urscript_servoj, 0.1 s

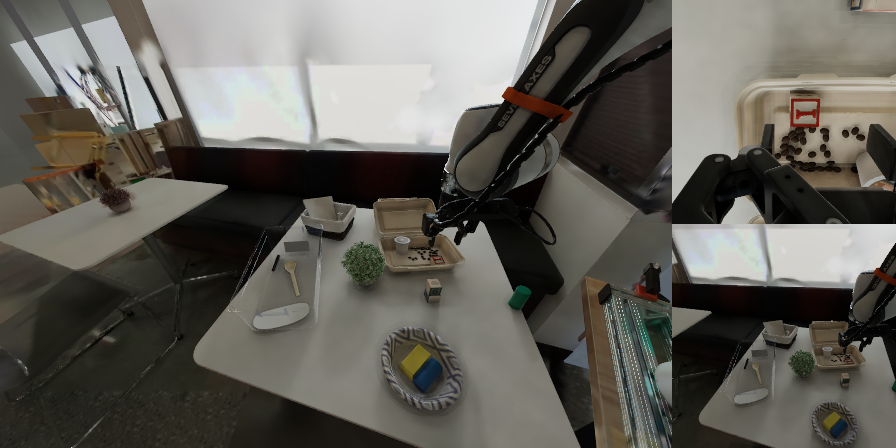R joints -8 16 -10 -147 6 165 26, 428 -149 109, 2 -2 -100, 76 65 0, 69. Camera 334 401 518, 56 -62 -56, -77 -63 -7
servoj([-0.1400, 0.2735, -0.1683, -2.5706, 0.1033, 2.8738, 0.4505])
rq_move(52)

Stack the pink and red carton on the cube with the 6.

servoj([-0.2195, 0.4080, -0.1111, -2.4796, 0.1751, 2.8845, 0.3640])
rq_move(53)
